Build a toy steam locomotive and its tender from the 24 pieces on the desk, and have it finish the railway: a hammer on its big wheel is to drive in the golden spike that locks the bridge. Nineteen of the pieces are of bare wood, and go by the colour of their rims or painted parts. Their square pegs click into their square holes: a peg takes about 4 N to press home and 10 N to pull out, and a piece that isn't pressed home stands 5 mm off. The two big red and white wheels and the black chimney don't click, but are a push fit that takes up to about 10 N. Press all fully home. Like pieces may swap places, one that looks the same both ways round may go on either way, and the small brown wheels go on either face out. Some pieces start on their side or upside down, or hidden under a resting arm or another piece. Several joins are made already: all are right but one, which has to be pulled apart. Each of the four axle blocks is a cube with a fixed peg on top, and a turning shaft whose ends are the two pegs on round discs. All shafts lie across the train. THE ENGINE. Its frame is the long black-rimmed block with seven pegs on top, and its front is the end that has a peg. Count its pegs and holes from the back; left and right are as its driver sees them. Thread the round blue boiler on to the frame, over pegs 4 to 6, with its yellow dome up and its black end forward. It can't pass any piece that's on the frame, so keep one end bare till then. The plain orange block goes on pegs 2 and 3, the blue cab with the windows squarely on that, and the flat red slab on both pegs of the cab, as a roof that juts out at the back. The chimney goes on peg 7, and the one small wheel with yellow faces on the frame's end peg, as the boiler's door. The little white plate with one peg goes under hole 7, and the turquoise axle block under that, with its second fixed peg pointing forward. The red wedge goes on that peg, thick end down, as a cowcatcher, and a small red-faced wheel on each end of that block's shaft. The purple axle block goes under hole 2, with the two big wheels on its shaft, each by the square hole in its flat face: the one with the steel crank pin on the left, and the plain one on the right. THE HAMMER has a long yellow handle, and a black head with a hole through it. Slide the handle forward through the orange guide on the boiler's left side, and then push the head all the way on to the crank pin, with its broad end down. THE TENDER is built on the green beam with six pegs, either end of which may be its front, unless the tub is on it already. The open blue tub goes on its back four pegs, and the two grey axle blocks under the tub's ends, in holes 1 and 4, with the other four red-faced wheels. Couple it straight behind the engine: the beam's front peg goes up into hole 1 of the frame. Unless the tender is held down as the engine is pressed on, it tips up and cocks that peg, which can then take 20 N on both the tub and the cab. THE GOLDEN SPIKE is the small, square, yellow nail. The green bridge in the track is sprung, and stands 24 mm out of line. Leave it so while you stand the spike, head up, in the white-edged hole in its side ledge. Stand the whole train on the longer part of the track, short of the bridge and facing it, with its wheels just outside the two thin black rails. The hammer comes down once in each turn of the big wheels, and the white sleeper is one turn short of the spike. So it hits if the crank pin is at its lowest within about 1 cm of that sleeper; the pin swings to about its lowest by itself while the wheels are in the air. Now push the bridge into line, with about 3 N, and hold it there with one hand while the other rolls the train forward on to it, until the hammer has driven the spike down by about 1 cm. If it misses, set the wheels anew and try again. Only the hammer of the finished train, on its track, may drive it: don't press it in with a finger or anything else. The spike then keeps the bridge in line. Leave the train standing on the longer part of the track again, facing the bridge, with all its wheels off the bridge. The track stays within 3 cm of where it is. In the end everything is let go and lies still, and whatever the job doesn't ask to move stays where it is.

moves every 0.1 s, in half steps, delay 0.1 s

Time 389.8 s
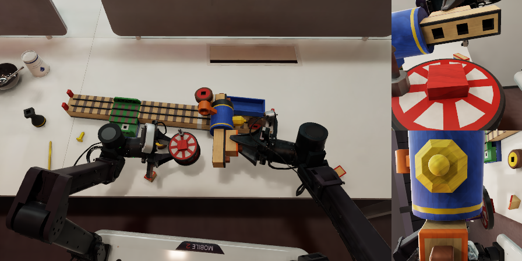C564 R523661319407519531516598486031 L490677320600499498498507400031

L482456495496496494490
L501472490486502497490
L515482487476506500490
L527484484474510502490
L531488490478508502490
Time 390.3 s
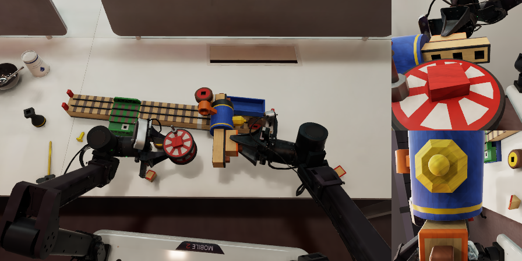C564 R523661319407519531516598486031 L489668317600496497497498400031

L529494492484506501490
L524492498492502501490
L520492503
L519492507
L516492505
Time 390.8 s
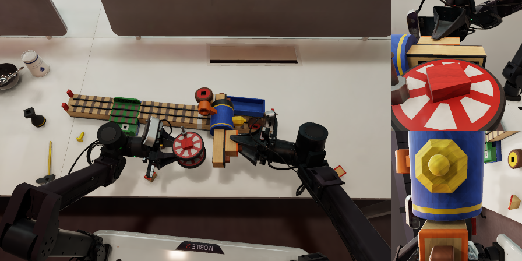C564 R523661319407519531516598486031 L495668314600497492492487401031

L516492505
L516492505502498498490
L512492505
L506494506
L502494506
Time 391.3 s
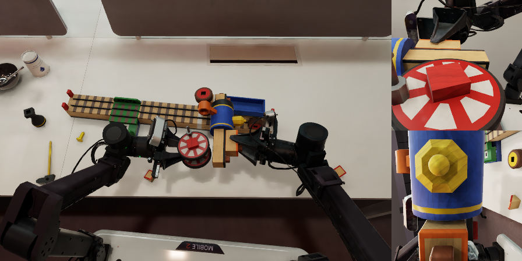C564 R523661319407519531516598486031 L498667314600497492492486401031

L502494506
L502494506
L500494506
L500494504
hold
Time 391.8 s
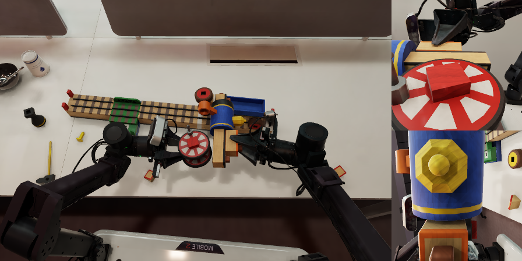C564 R523661319407519531516598486031 L499667315600497493492487401031

hold
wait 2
L506500500
L514498499
L518498497500498502490
L516500499
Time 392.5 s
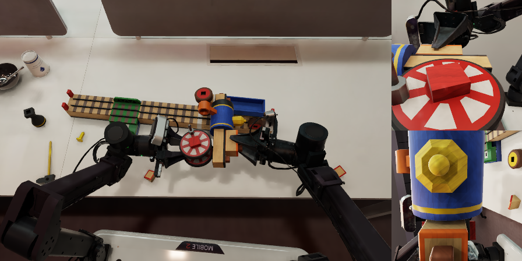C564 R523661319407519531516598486031 L500666315600496493493488401031

L514500499
L514498499
L510498497
L504500498
hold
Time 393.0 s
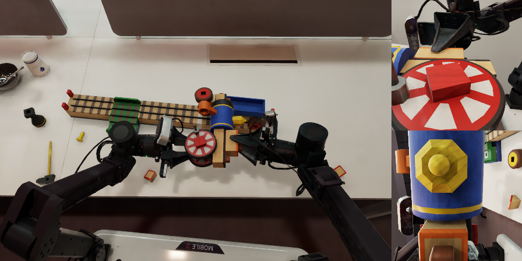C564 R523661319407519531516598486031 L503665315600497494494487401031

hold
hold
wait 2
L504500498
L506498498
L508498499
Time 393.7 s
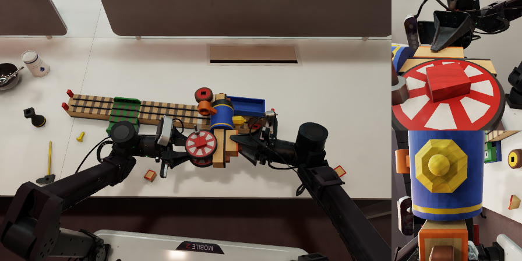C564 R523661319407519531516598486031 L503666314600497494494487401031

L508496501
L512498501
L514498501
R496502498500498500490 L516496499502502500490
R494504494498496500490 L516496497
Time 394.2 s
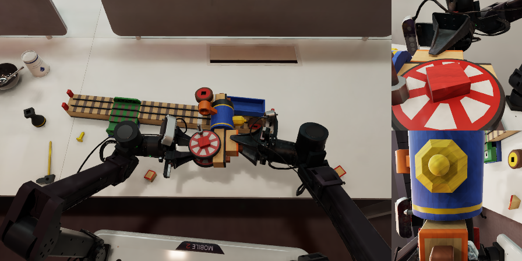C564 R524661320407519531515598486031 L506665315600497494494487401031

R494502494 L512496495
R491504493 L510494493
R489504491498494500490 L508494493502504498490
R489502491498494500490 L508494493
R489502491 L506494496
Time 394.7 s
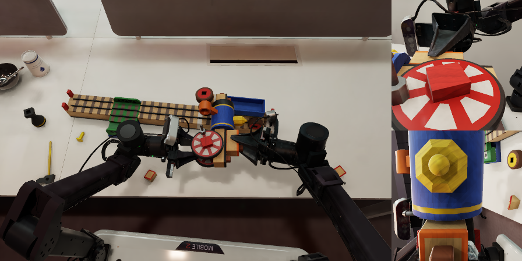C564 R524661320407519531516598486031 L507665314600498494494487401031

R494502496498498500490 L502496498
R498500500500500500490 L498498500502500498490
R500500502 L498500500
hold
hold
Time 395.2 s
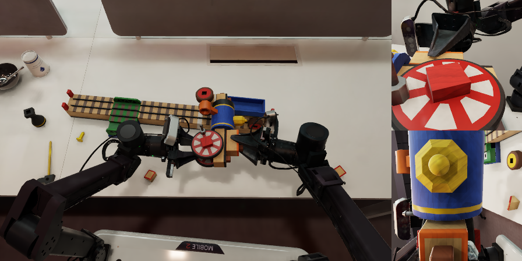C564 R524661320407519531516598487031 L507665315600497494494488401031

hold
hold
L498498500500500500514
L498498500500500500513
L498498500500500500511
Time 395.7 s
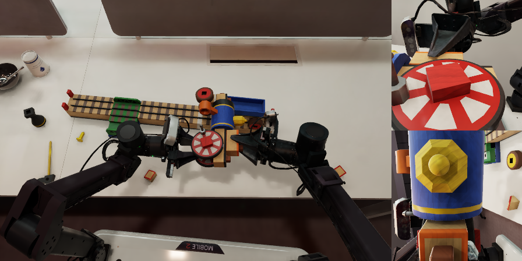C564 R524662320407520531516598485031 L507665315600497494494489401041

R500494500
R500494500
R498494500
R500496500
R500496500
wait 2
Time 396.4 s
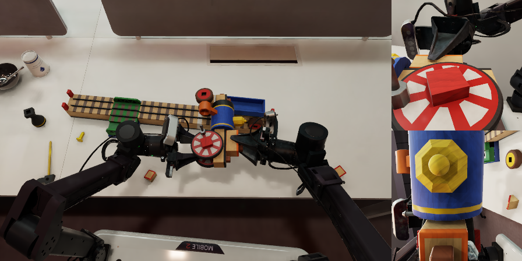C564 R524662320407520531516598485031 L507665315600497494494488401042

hold
hold
L480502501
L458504503
L440506504498500502500
L438506503
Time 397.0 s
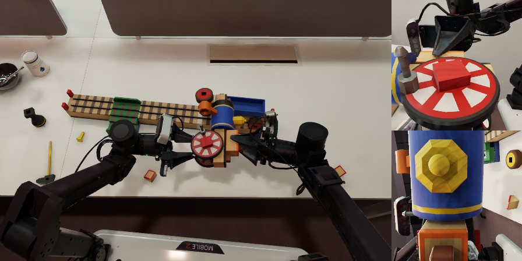C564 R524662320407520531516598486031 L502665316600497495494488401042

R498504504503500492490 L447510510484498503500
R495510510509500483490 L457516519474494506500
R492524505510496471490 L470520528464490507500
R492540497505494462490 L476522532458488507500
R492546478499488456490 L483522535456486507500
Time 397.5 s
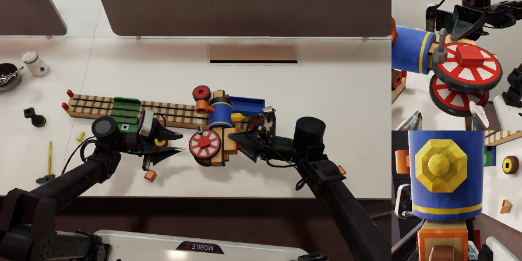C564 R522662320409530530529595494031 L490667321600500500500470404042

R495546464497482456490 L487524537456484507500
R501542452495478458490 L489528537456484507500
R504540446495476460490 L490528535454484507500
R510536439493474460490 L490530533454484507500
R513534437491472463490 L492530533456482507500
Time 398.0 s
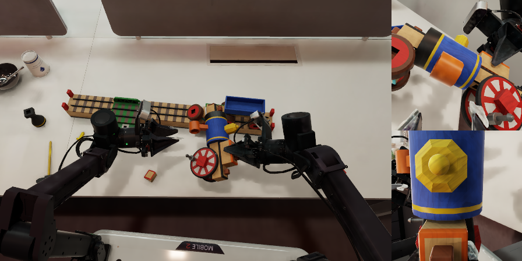C564 R521668312419557517558582502031 L487672328599508511513442420042

R519530436491472463490 L492534531456482507500
R523530436491472463490 L492534529457482509500
R528526438491470463490 L490536525457484509500
R532524440491470463490 L490536523457484509500
R536524445491470463490 L489538521457484509500
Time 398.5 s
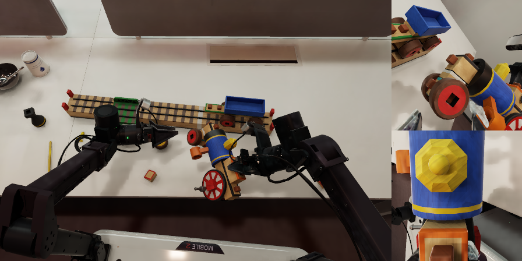C564 R525670303434575504574565516031 L486677334597518518525422442042

R538522447491470463490 L489538519457482509500
R543522455493470462490 L489538515457482511500
R545520461493470462490 L489540513459482511500
R546520471495470462490 L487540509459482511500
R546518477497470462490 L486542505457482511500
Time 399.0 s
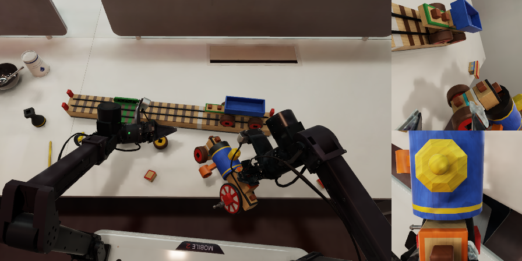C564 R532672297455589495582543537031 L483684337592532523537411473042

R547516487499468464490 L486540503457484513500
R550516494501468464490 L484540499457484513500
R548516504501468464490 L484542495459482515500
R547516509501468464490 L483542493459482515500
R541514515502466466490 L481540489459482515500
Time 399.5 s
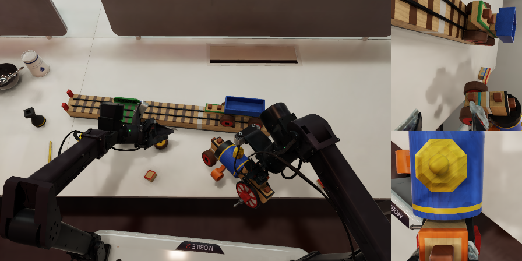C564 R539673302476597498577521560031 L480692338585548522548412506042

R539514519504466466490 L481538485457484515500
R538512521504464470490 L481538481457484515500
R536512521502462472490 L478536480457484517500
R530512522500460476490 L476534476459482519500
R527512518500458476490 L474532474459482519500
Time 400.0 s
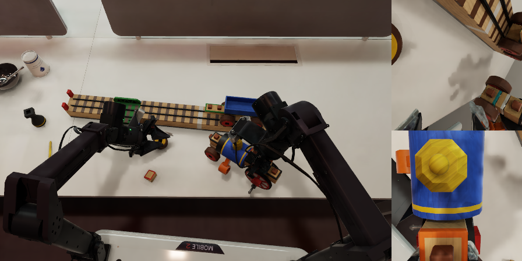C564 R542673312490599505559502581031 L476699335576563516555425537042

R523514510497458480490 L474532470459484519500
R523516506493458482490 L474530468459484519500
R518526497489462485490 L471526464457484521500
R517532489487466487490 L469522462457484521500
R517546481487480487490 L469520458457484521500
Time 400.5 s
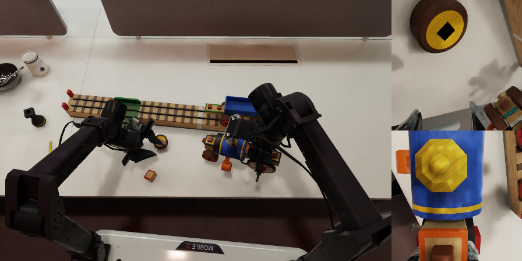C564 R542675319493599508528494596031 L470704329563577503558450564042

R518560477485490489490 L469520454458484523500
R520546476485498489490 L466514452460484523500
R518520477489500491490 L467510454462484523500
R518508475489500491490 L477508466471488516500
R520510472487502489490 L480506469475490514500
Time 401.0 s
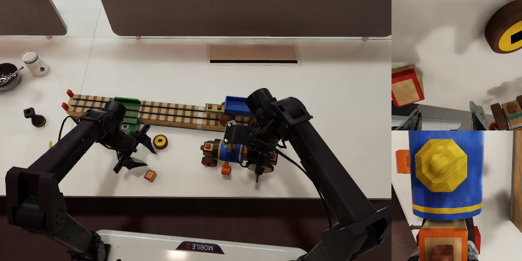C564 R541682320493600507522495597031 L464705322552585489556476579042

R522510470487502489490 L482504471477492512500
R522510470487502489490 L482502473479492512500
R520508474489502491490 L484504473481494511500
R513504485493502492490 L486504479485496509500
R506502494 L489504481484496507500
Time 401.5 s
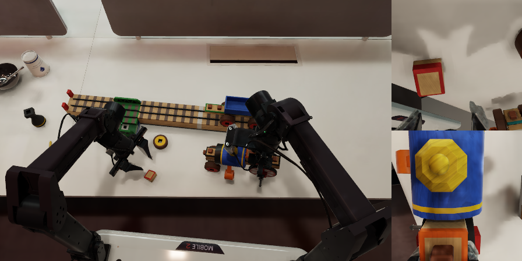C564 R543683317496600502522499598031 L461705318547586482553489584042

R504500498 L486502479484496507500
L486502477485494509500
L488502479485496509500
L493502484488498507500
L495502488492498503500
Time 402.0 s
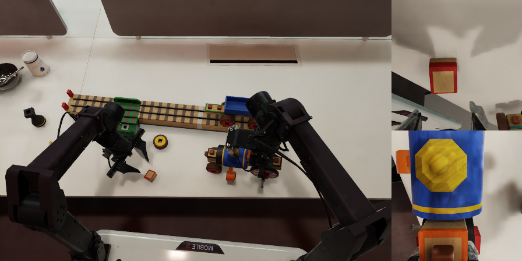C564 R544683316498600502522499597031 L459704316544587477551497586042

L495504488494500502500
L497504490494500502500
L497504490494500502500
L497504490
L498502494
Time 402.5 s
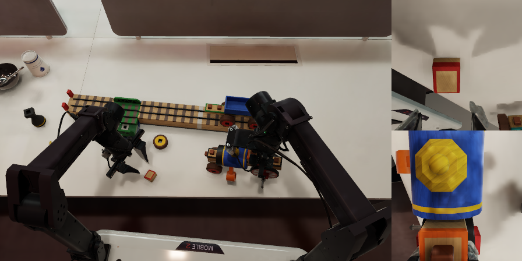C564 R544683316498600502522499597031 L458705315543587476550499586042

L500502496
hold
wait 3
R500512500
R500522500
R500528502
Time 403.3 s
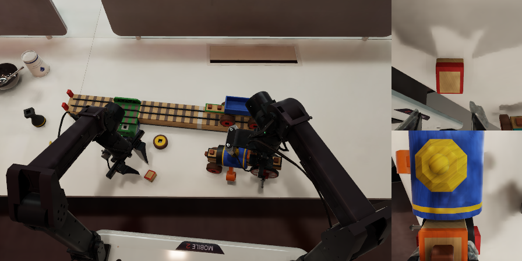C564 R544684316498600501522499597031 L458705314543587475550500586042

R500526502500502502490
R506524502503502510490
R510522497505500516490
R518522497505498518490
R518522499505498518490
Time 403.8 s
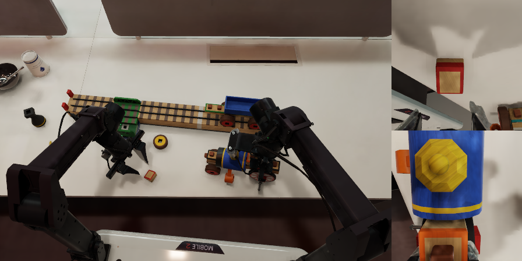C564 R546690315490599503524500597031 L458705314543587475550500586042

R510516501505498514490
R508514501505498510490
R508514501505498510490
R506514500505498512490
R506512500505498510490
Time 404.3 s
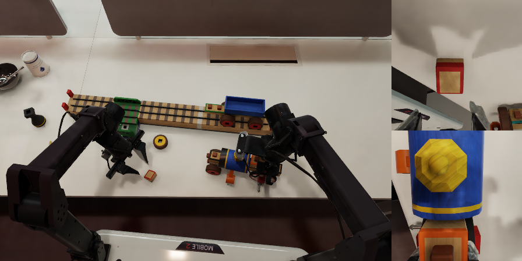C564 R548693315481598505524500597031 L458705314543587475550500586042

R504512500503498510490
R502512502503498510490
R502512502503498510490
R500508500502498506490
hold
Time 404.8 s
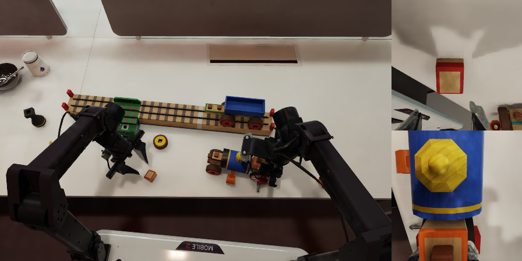C564 R549695315475597506523500597031 L458705314543587475550500586042

hold
hold
L500500500500500500509
L500498500500500500509
L500498500500500500505
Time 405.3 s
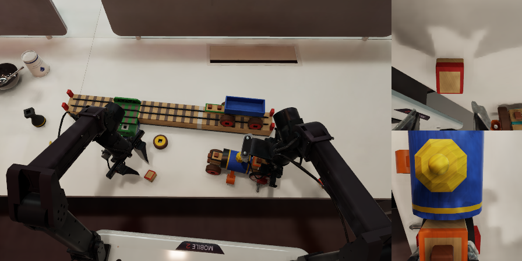C564 R549695315474596507523499597031 L458705314543587475550500586048

hold
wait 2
L510518495
L517534491
L518530493
L514526497
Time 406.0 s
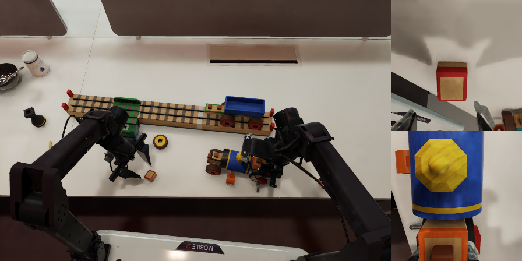C564 R549695315474596507523499597031 L460709312542587474551501586051

L514524499
L514524497
L510514499
L508512499
L508512499
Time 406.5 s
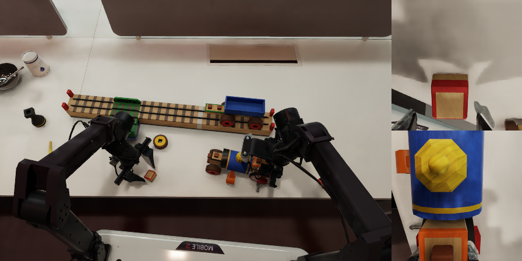C564 R549695315474596507523499597031 L462713312542587475551501586051

L510514497
L510514497
L510514499
L508510499
L506504502
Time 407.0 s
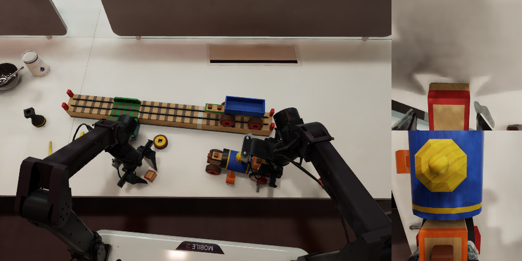C564 R549695315474596507523499597031 L464716311542587475551501586051

hold
hold
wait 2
L502498500500498496460
L502498500500498498460
L500500500500500498462
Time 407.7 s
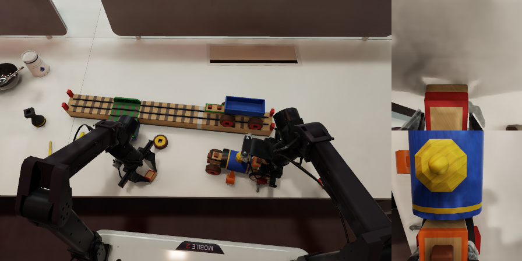C564 R549695315474596507523499597031 L464717311543587475550500586034

L500500500500500500470
L500500500500500500470
L500500500500500500470
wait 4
L500478500
L500456500
L500438498502504498490
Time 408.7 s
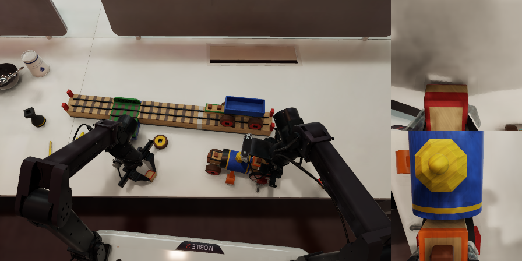C564 R549695315474596507523499597031 L464715311543587475550501587031

L502434496504508496490
L506446494509518489490
L508456495513526485490
L510466499519532483490
L510472501521534482490
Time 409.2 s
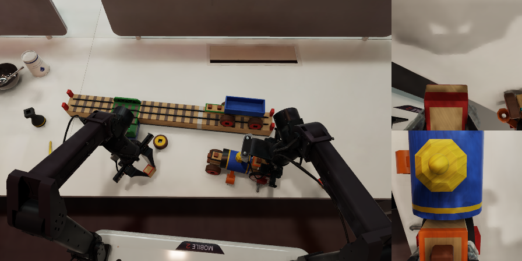C564 R549695315474596507523499597031 L466702311547585476561489579031

L510476503523534482490
L510480505525536480490
L513484507525536480490
L513486507525536480490
L513488507527534480490
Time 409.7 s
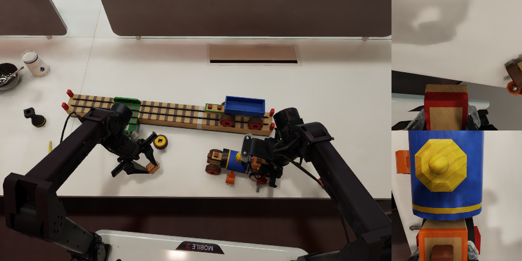C564 R549695315474596507523499597031 L468699312552582477575470559031

L515490509527534480490
L515494511527534480490
L515494511529534480490
L515496513529534482490
L515496515529534482490
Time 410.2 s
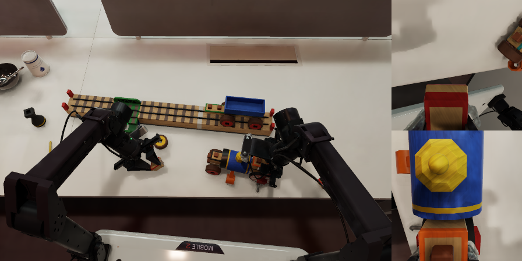C564 R549695315474596507523499597031 L471697313558579478580450532031

L515498513529534482490
L517498515531532480490
L517500515531532480490
L517502515531532480490
L517502513531532480490
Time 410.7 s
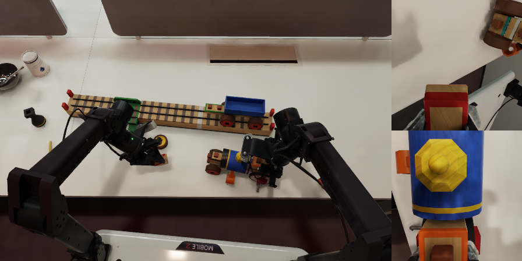C564 R549695315474596507523499597031 L473698316563575480577436500031

L517502513531532480490
L517504513531532482490
L517506513533532482490
L517506515533532482490
L519506515533532480490
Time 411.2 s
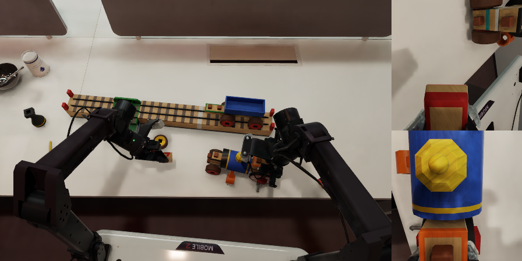C564 R549695315474596507523499597031 L476700318568571481564430468031

L519506515535530479490
L521504515535530479490
L519508515535530479490
L519510515535530481490
L521510515535528479490
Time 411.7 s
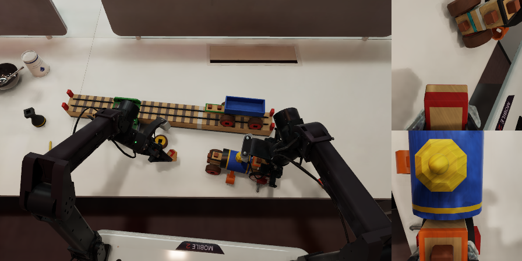C564 R549695315474596507523499597031 L479703321573566481545434439031

L521510515535528479490
L521510513537528479490
L523512512537528481490
L525512512537528481490
L523514512537528479490
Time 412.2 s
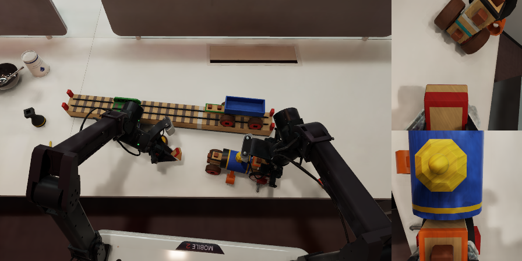C564 R549695315474596507523499597031 L483707324577561482522448417031

L523514512537528479490
L525516512537528479490
L529518510537526479490
L531518510537526479490
L533518508539526479490
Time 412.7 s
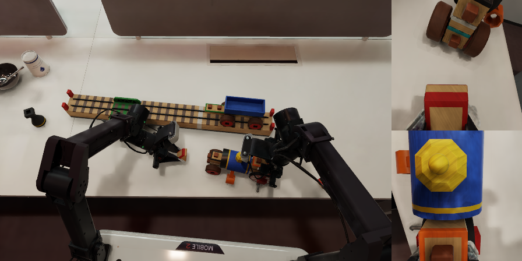C564 R549695315474596507523499597031 L488713327581556481496473404031

L536520505539526479490
L540518503533522482490
L540514501525518484490
L536508501519514487490
L522500500513508491490
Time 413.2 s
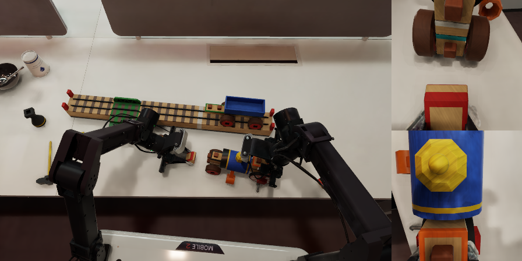C564 R549695315474596507523499597031 L495718327583552480481494402031

L518496499508504493490
L520494499504502496490
L522494498
L520494499
L518496499
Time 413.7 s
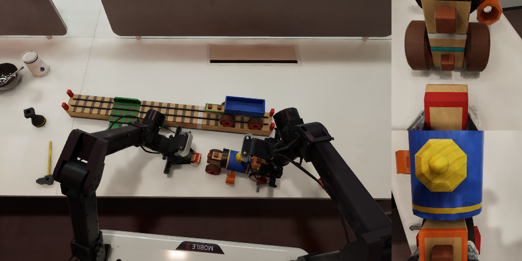C564 R549695315474596507523499597031 L500718326584551480477499403031

L518498499
L514498499
L508498501
L504500502
hold
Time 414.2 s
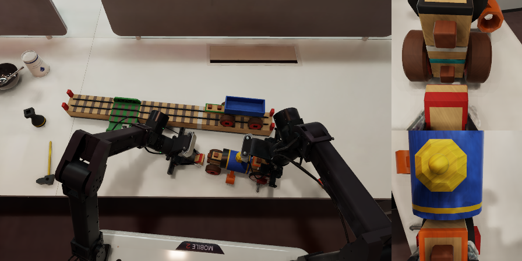C564 R549695315474596507523499597031 L502718326584550480477499403031

hold
hold
hold
L506500502504500498490
L512498499
L512498499502500496490
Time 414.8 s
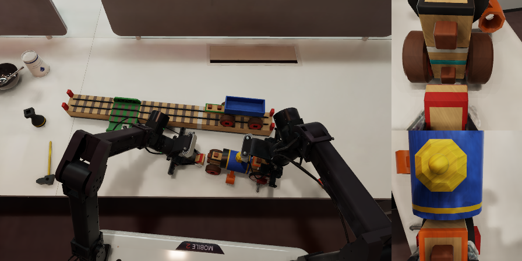C564 R549695315474596507523499597031 L503719326585550480477500403031

L506498500
hold
hold
L502496502
L502496500
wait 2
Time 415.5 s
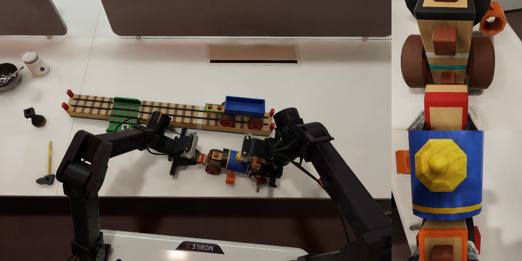C564 R549695315474596507523499597031 L504719326585549481478501403031

hold
hold
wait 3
L502500500
L506500500
L508500499
